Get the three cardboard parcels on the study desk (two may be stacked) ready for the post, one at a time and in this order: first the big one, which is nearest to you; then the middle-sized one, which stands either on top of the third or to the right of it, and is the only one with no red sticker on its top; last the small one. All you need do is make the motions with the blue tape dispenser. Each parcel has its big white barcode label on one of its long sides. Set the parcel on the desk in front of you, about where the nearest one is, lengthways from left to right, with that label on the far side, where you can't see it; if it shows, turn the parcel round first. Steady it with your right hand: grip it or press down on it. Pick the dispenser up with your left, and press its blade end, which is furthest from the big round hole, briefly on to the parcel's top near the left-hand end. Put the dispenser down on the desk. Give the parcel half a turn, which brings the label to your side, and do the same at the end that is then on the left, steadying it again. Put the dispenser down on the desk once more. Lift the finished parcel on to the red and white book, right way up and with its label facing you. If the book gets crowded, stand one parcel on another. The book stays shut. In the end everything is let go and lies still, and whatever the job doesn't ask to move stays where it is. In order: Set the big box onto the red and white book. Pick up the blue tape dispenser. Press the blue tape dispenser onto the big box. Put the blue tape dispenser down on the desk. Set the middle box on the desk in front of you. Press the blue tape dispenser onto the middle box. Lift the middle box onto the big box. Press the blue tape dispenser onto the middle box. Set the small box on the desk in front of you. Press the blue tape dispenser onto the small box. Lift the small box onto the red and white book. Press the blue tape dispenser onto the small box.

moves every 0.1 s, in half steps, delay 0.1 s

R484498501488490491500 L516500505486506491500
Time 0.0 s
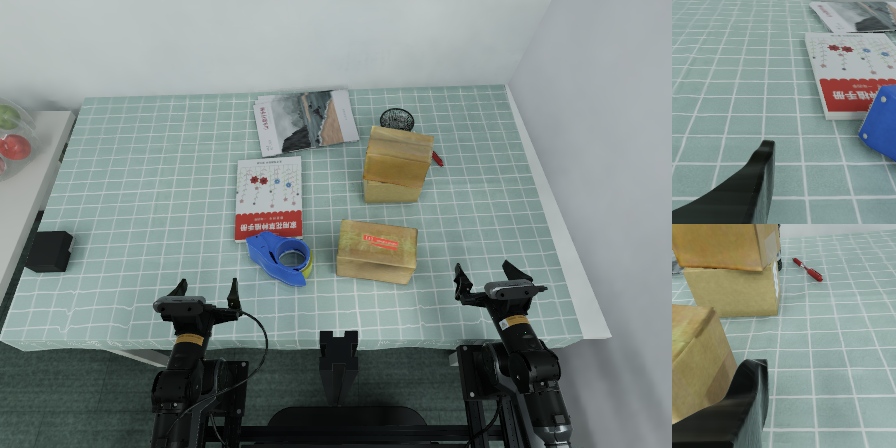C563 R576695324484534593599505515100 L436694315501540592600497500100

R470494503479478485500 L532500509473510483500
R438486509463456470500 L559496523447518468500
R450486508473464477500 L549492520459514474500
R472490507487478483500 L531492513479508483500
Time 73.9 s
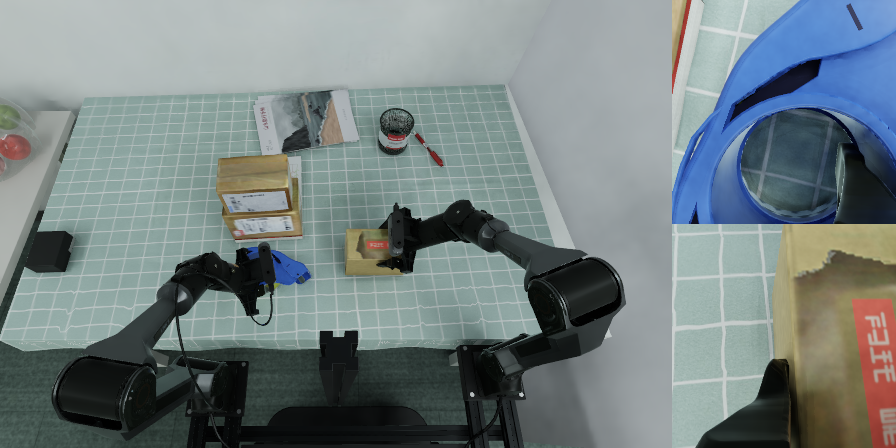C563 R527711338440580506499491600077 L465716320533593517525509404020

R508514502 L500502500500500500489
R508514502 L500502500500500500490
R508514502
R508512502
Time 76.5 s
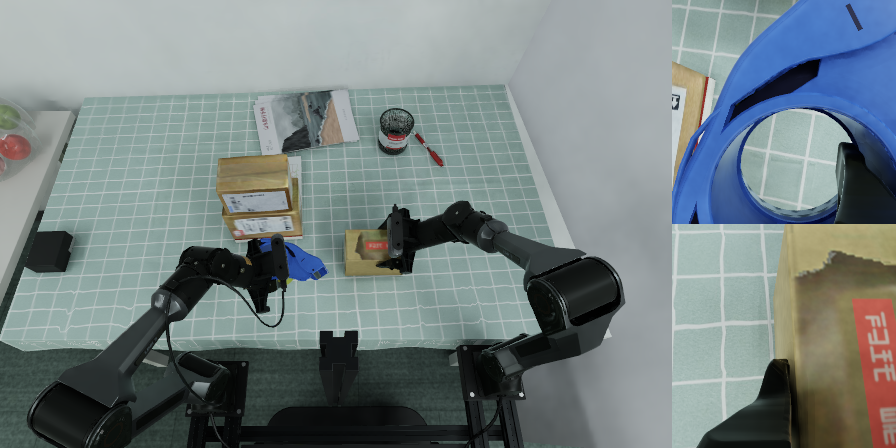C563 R526712338440580507498490599076 L479695317533593519516515402020

L576402547546530552490
L565408571548532554490
L554426597538526542490
L545444610531520527490
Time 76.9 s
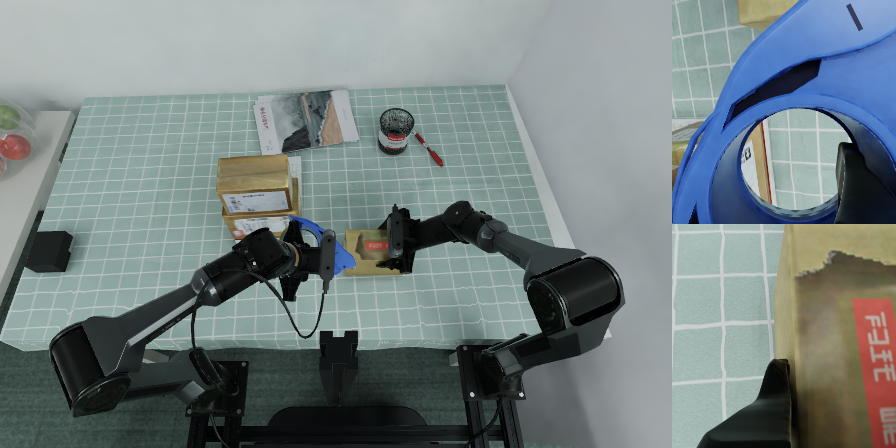C563 R526712338440580507498490599076 L491685323509594533490534407020

L534478590521512513490
L525500563516506505490
L520514541512502497490
L521518529510500492490
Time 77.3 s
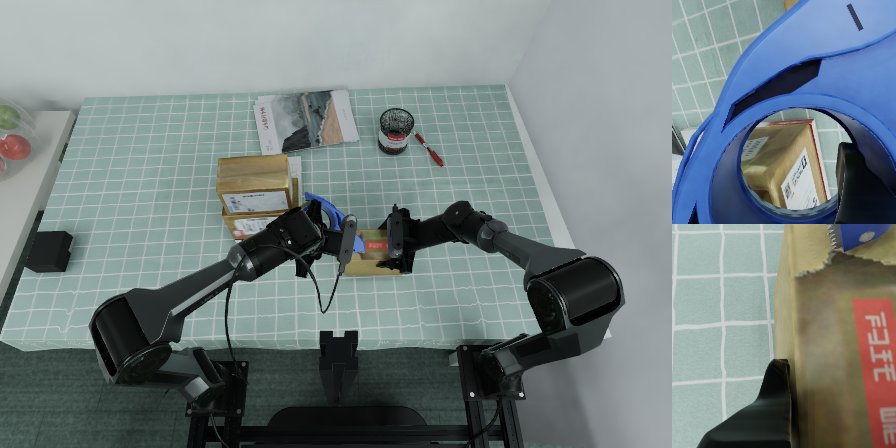C563 R526712338440580507498490599076 L494687333503593538482538409019

L515522521508500494490
L509528516506500498490
L503524512
L500518510
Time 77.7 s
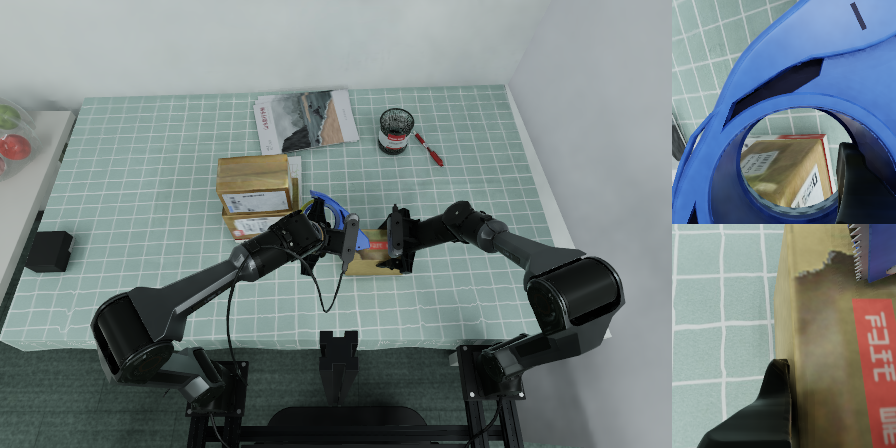C563 R526712338440580507498490599076 L496689335508591541484541410019

L498514508
L498514506
L498512506
L498512506502500506490
L498512506
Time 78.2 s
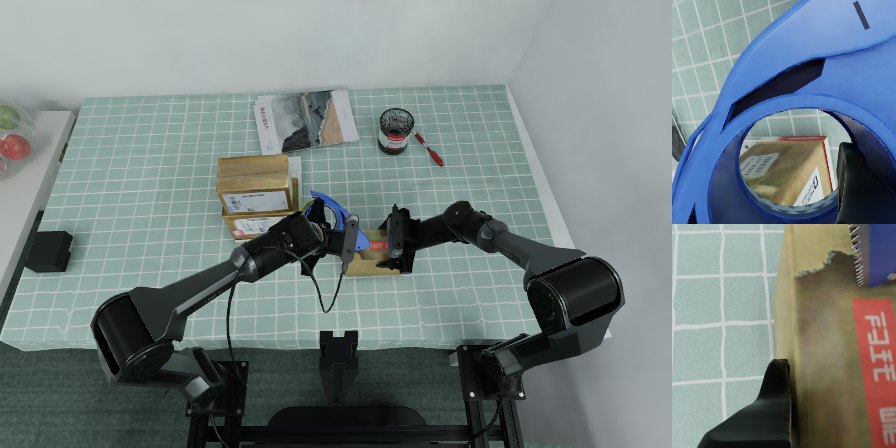C563 R526712338440580507498490599076 L496689335507591541484542411019

L500510504
L500504500500502502492
L500500498500502500492
L500500498500502500492
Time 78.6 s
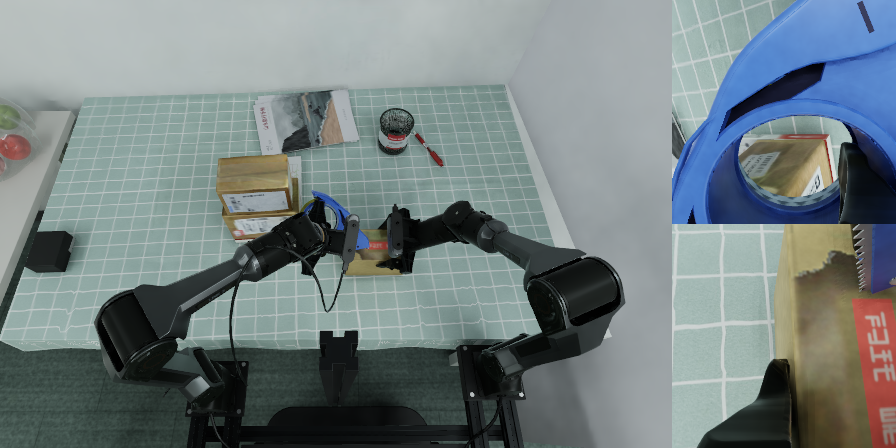C563 R526712338440580507498490600076 L496691336506591542484542411017

hold
L500484500
L498466498
L490448498
L484432495
R502500500500502498514 L480448465504498494490
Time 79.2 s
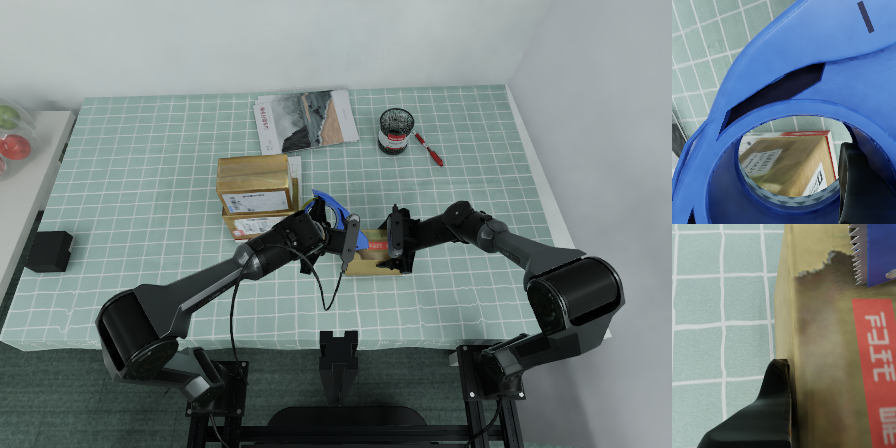C563 R526712338440580507498490600077 L494689334502592539479538410017

R502500500500502498514 L477464437509496486490
R496500502500502500510 L472466417505484472490
R478486501 L464462412500472462490
R458476500504494506500 L459470442486456447490
